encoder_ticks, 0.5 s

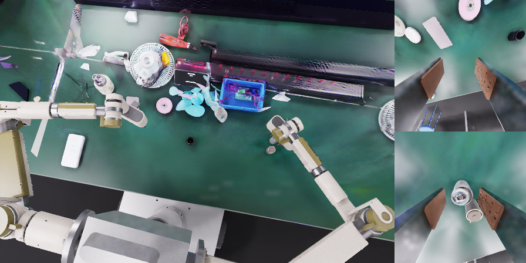R joints -18 44 -87 -102 -76 -101, 519 -400 63, 0 1 -100, -58 -82 -1, 50. L joints 3 59 -107 -87 89 -61, 423 200 200, 1 0 -100, -26 -97 0, 49. Camera 205 -121 1420, 19 5 -98, 25 -97 0
1846,2554,1052,887,1178,894,50,2079,2718,827,1061,3065,1349,49

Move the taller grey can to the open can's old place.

1820,2564,1070,871,1198,890,20,2079,2718,827,1061,3065,1349,50
